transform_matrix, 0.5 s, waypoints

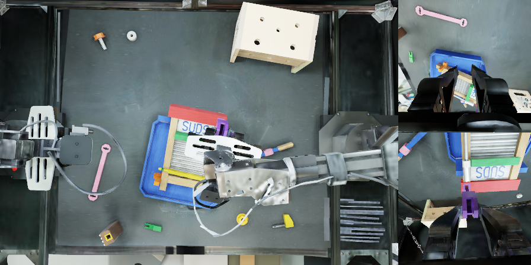R 31 -65 207, 37 -6 -93, 20 98 2, 25. L -7 250 250, 0 -25 -97, 100 1 0, 19. Camera -4 -1 859, 5 -2 -100, 1 -100 2
right matrix: -0.906 0.200 0.372 0.031 0.192 0.980 -0.059 -0.065 -0.377 0.018 -0.926 0.207; gripper: 0.025
left matrix: -0.007 1.000 -0.003 -0.007 0.968 0.006 -0.250 0.250 -0.250 -0.004 -0.968 0.250; gripper: 0.019

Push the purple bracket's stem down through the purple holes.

right matrix: -0.915 0.191 0.355 0.033 0.182 0.982 -0.060 -0.065 -0.359 0.010 -0.933 0.198; gripper: 0.000
left matrix: -0.007 1.000 -0.003 -0.007 0.968 0.006 -0.250 0.251 -0.250 -0.004 -0.968 0.250; gripper: 0.018
